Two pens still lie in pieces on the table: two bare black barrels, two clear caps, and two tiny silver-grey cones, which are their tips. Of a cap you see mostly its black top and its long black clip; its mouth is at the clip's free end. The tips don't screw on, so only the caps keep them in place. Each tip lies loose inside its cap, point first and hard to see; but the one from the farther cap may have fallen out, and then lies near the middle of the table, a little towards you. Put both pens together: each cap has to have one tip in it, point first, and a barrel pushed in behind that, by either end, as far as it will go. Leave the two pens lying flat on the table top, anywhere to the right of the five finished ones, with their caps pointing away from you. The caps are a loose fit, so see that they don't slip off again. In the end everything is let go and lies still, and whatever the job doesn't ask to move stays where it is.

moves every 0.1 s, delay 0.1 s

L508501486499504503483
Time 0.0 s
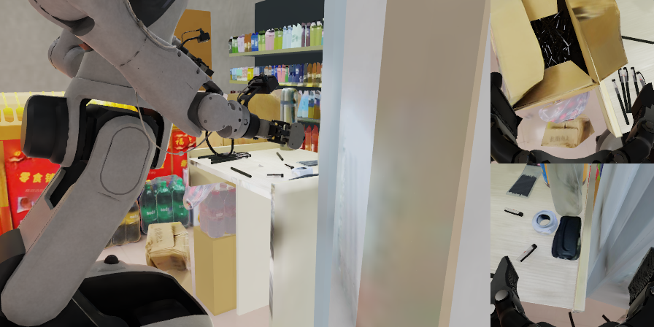C512 R525531483573528562565497424121e438462398 L467493620578557524529500404121e369481549

L516503472499507505483
L527502456499512507461
L532504446498514510469
L535504442499516510460
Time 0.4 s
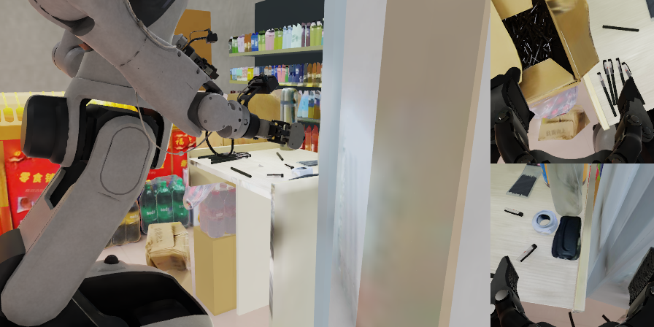C512 R525531483573528562565497424121e438462398 L472495610575564516521500402093e370481551

L535505442499516510470e517504538
L533513447500515510465e517501540
L529521450501516510478
L525533455501514510484
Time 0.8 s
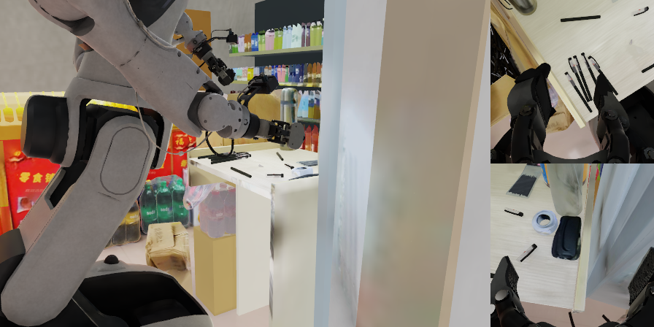C512 R525531483573528562565497424121e438462398 L486499587566575500500500400042e377483564

L523540459501513509493e521502518
L520548461501512509500e519501517
L518552466502512508500
L517555465502512509500
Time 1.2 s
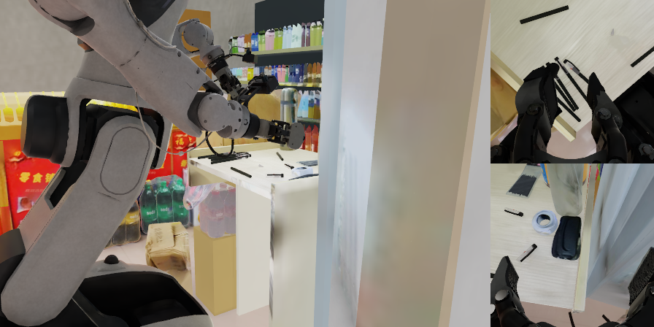C512 R525531483573528562565497424121e438462398 L496518569553584489479501402027e388485570

L517554465502511509500
L518553464502512508500
L518553465503512508500e537503497
L516547469503510507500e535501496
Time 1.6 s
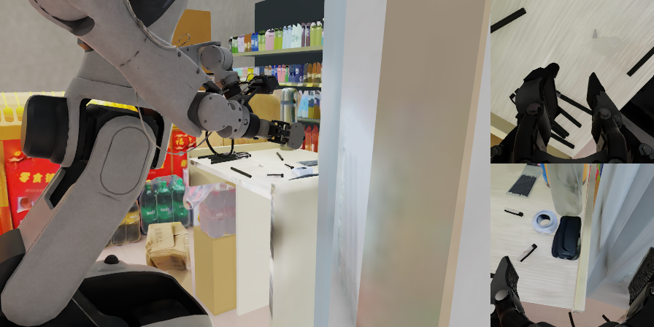C512 R525531483573528562565497424121e438462398 L503540555540590484463500407027e400487569

L514541474503509506500
L510528482502506505500
L506517488501504503500
L504507495
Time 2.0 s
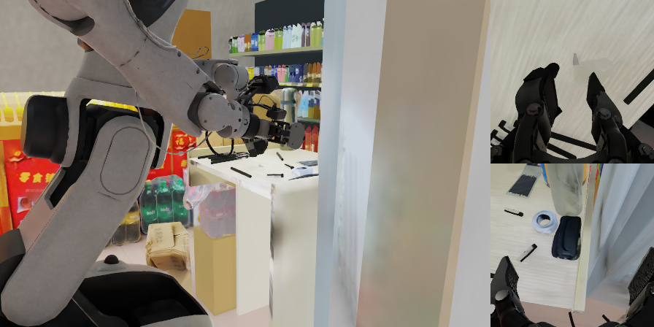C512 R525531483573528562565497424121e438462398 L508555546531594484454500411027e411487567

L501502498
hold
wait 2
L501506499500499500495
L501512499500498500495
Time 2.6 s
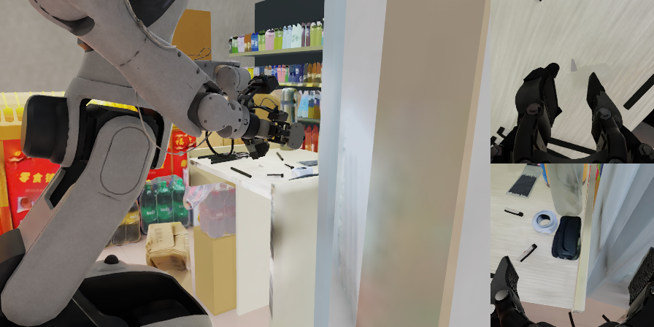C512 R525531483573528562565497424121e438462398 L509556545531594484453500412026e412487566

L500514499500498500494
L500512499
L499508499
L499504500
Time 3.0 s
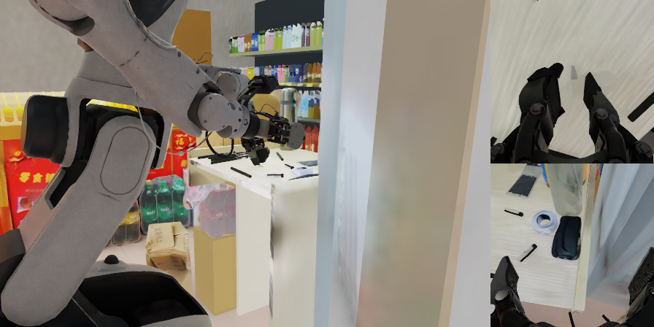C512 R525531483573528562565497424121e438462398 L509561545531594484454500411020e413487565

hold
hold
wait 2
L500502500
L499503500
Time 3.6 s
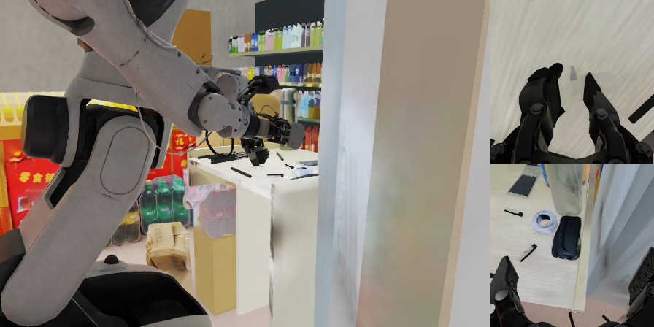C512 R525531483573528562565497424121e438462398 L509562545531594484454500411020e413487565

L499503500500499500494
L500502500500499500494
L499502499500500501489
L499501499500500501491
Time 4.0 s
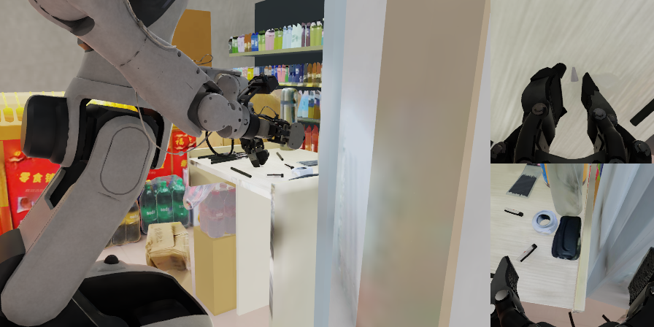C512 R525531483573528562565497424121e438462398 L509563545531594485455500411013e413487565

hold
hold
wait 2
L503495501499503498500
L506489501499506497500
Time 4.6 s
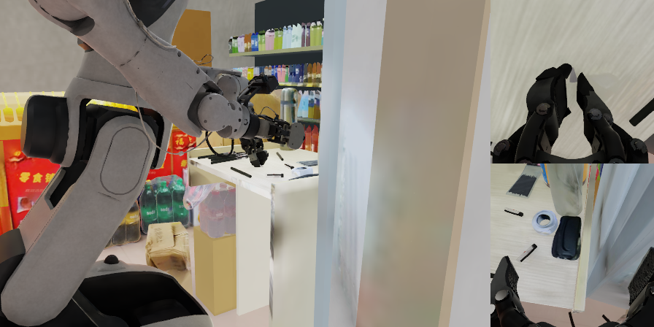C512 R525531483573528562565497424121e438462398 L509563544531594484454500411005e414487565

L512486505498512496500
L516486505497518495500
L522492510498521494500
L524497510498525495500
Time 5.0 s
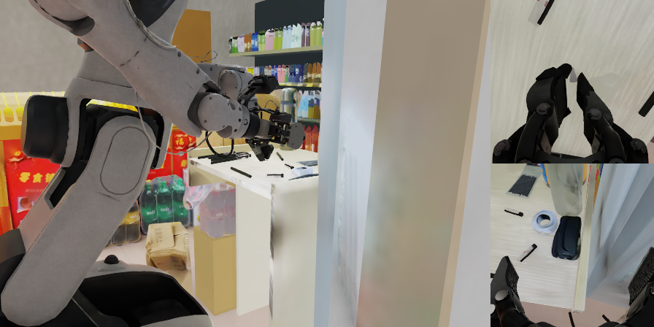C512 R525531483573528562565497424121e438462398 L514558545532591473436500423005e418485571

L525500512497526496500
L527500513497526497500
L523503511498522498500e552466516
L520506510499517498500e552463507
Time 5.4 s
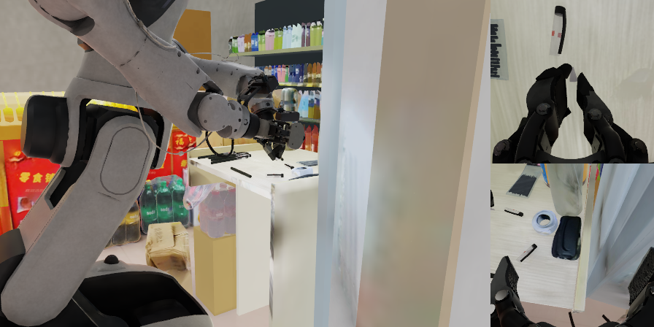C512 R525531483573528562565497424121e438462398 L524558547524586456412501453005e434476578

L510510510501512500500
L505510509502507501500
L502506503501503500500
L501502502
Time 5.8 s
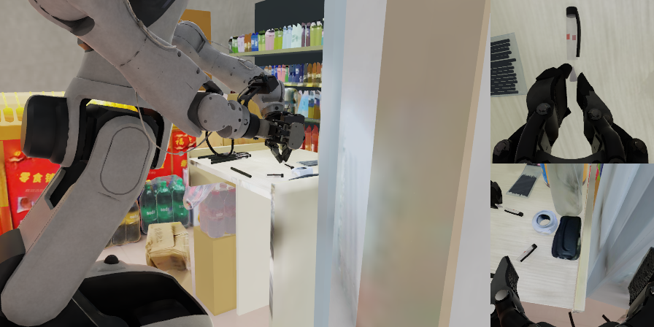C512 R525531483573528562565497424121e438462398 L528561549518586452406501467005e449466577

hold
hold
L500501499501500501500
L500502497502500501500
L501501494
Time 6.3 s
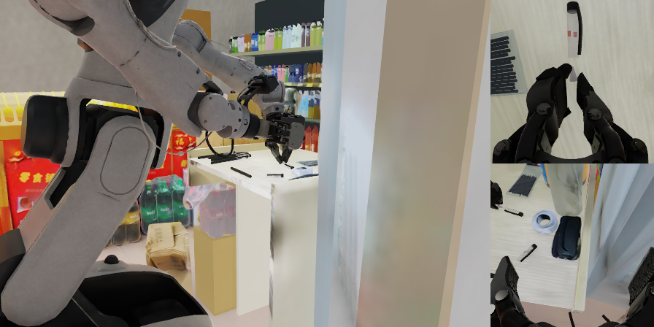C512 R525531483573528562565497424121e438462398 L528562550517587454406501467005e450466576

L502500493
L502500494
L502501495
L502500495e505495501
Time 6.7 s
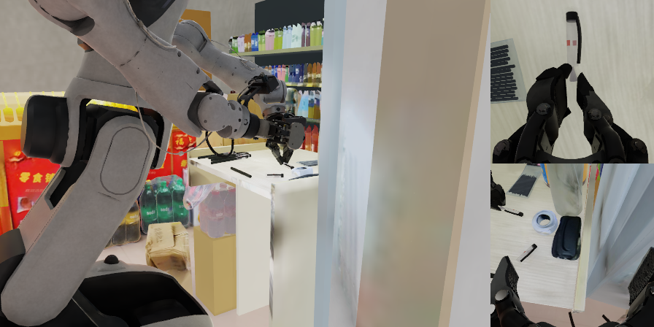C512 R525531483573528562565497424121e438462398 L529562547517587454406501467005e451466575

L502499495e505494502
L499501501
L500501500
hold
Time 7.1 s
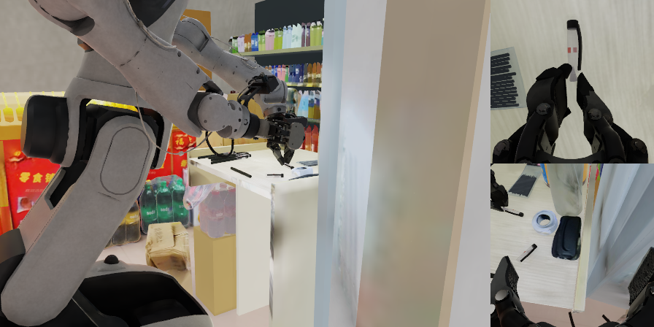C512 R525531483573528562565497424121e438462398 L529562546517587454406501467005e452465575

hold
hold
hold
R502507516496503505488 L500499500500500500512
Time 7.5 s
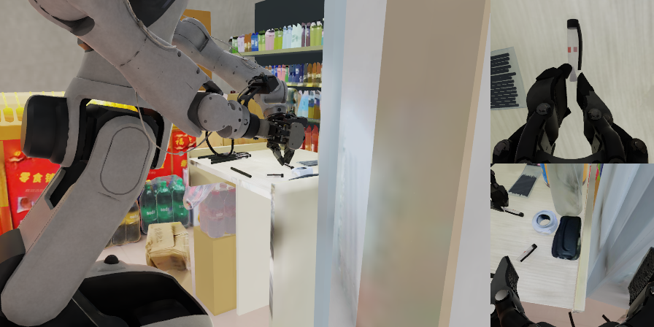C512 R525531483573528562565497424121e438463399 L529562546517587454406501467005e452465575

R505514531492506511488 L500499500500500500512
R508515553491508516474 L499493503498500499508
R511519563488510519480 L498486506497500499500
R513515570490511520474 L487481512497499499500
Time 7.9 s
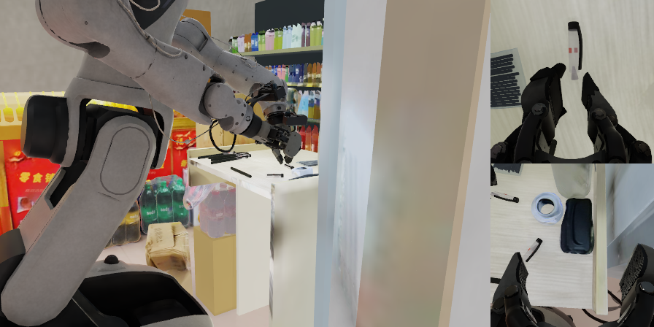C512 R526541495570553548558496419098e439472409 L529560546518586453406502467016e450465578

R513514571491511520483 L478477514496498499500e466499546
R513516570492510520486 L460479520497496500500e451496554
R513516569493510520493 L446483525501496500500
R512514561494509518500 L439484523500495501506
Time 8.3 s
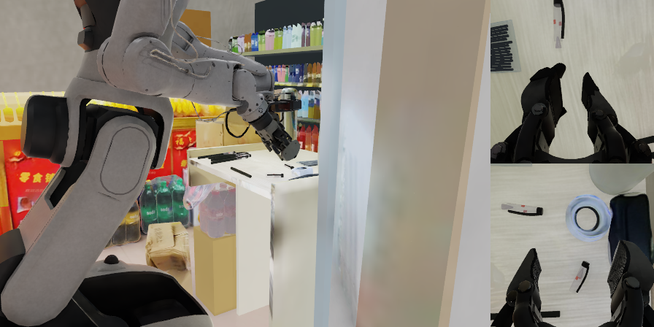C512 R529550520555580525545497411074e450490439 L518551553521584451407502463016e435464595

R510511555496507516500 L440482521499495501506
R508507538497505511500 L442482523500495500506
R507503524498503506500 L441483523500494500500e442473527
R503502511499501503500 L441483523500494501500e443467522
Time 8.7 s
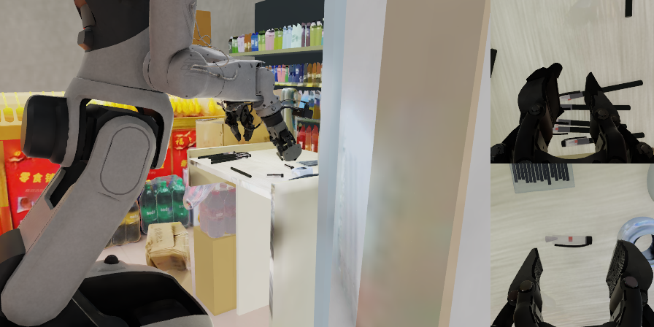C512 R532555538539591515537500407072e462492463 L495544563525584453411501455023e409459609

R502500504e510501499 L439483523500495502500
Re508502495 L447485520500495501500
L455486518500495500500
L469491512
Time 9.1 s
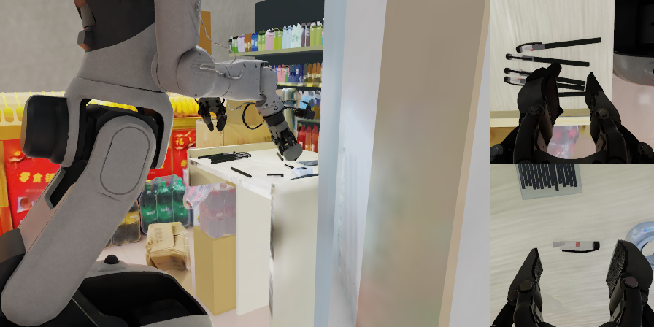C512 R533556540538591515536500407072e465492465 L473537571528584455415501448023e389446616

L480495508
L492497503
L497499501
hold
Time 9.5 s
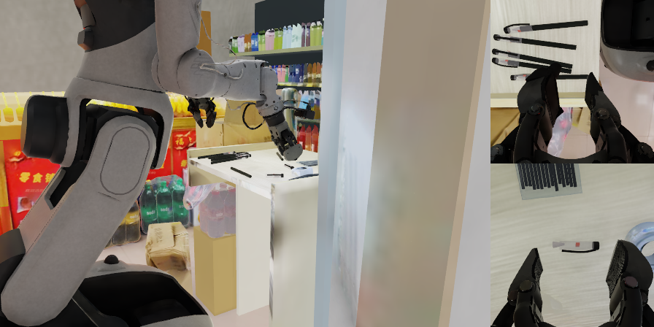C512 R533556540538591515536500407072e466492465 L466535574529585455416500447023e382440616

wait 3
R499507499
R499514499
R499516499
R498515499500501500500
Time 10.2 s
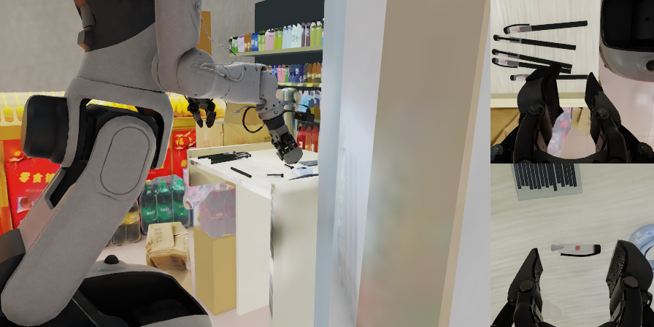C512 R533558540538591515536500407072e466492465 L465535574529585455415500447023e382440616

R499509500500501500485
R498505500500501501485
R499501501500500500482
R501498501500500500489e504501497
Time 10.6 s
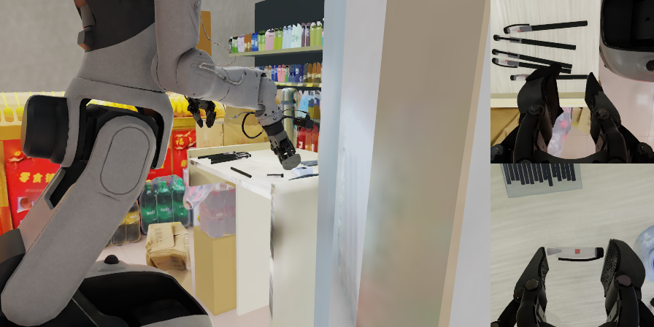C512 R532563539538592514536499407057e465492466 L465535574529585455415500447023e382440616

R501498501500500500486e505501496
R502498500500500499491
R499493503506496501493
R497488506511493503493
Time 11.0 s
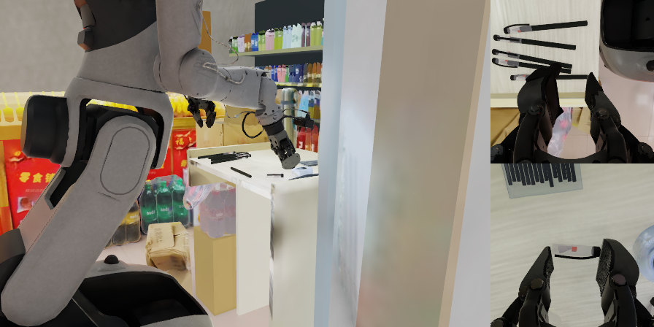C512 R532562540537592516537501407048e467492464 L465535574529585455415500447023e382440616

R497486506516490506493
R494485510520487508490
R495487510520488509490
R493492511519488511490
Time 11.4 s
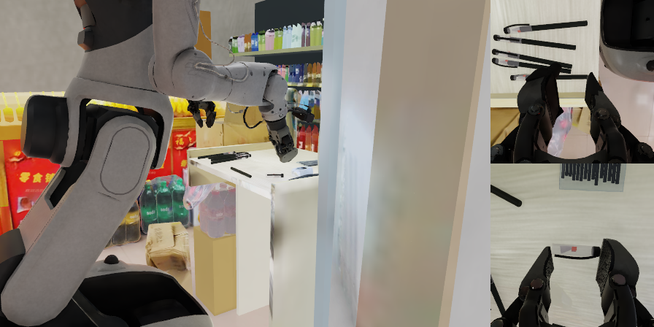C512 R528556546521587545551529419048e466493457 L465535574529585455415500447023e382440616

R495494510516489510490
R497496508513491509490
R499497506509494506490
R501499503505497504490
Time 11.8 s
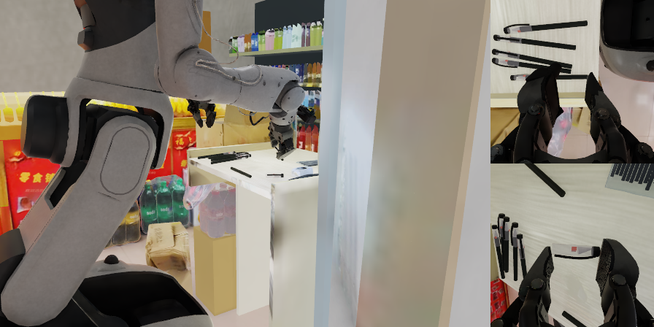C512 R525553551501576565556554437048e469494455 L465535574529585455415500447023e382440616

R500499502502499502490
hold
hold
hold
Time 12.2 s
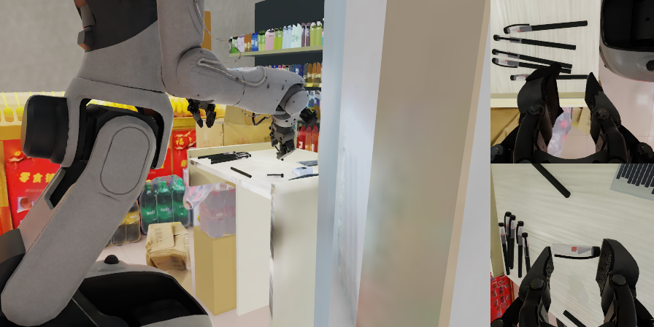C512 R525553551497574568556557440048e471494455 L465535574529585455415500447023e382440616

R498501502496492496490
R496501504492485492490
R495501508489478487490
R493502509488473483490
R493501510490471482490
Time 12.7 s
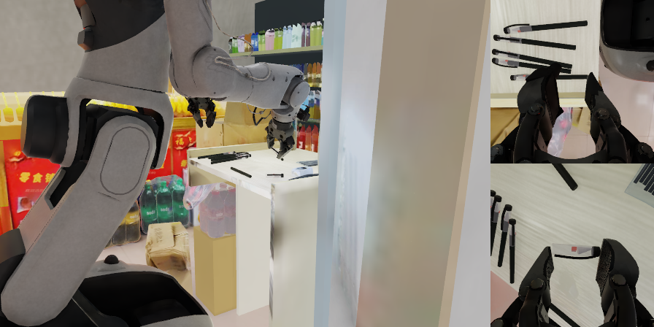C512 R522554553493582556576541450048e477493457 L465535574529585455415500447023e382440616

R493502509492470482490
R494504508494469484490
R495505507496468486490
R498506505498467488490
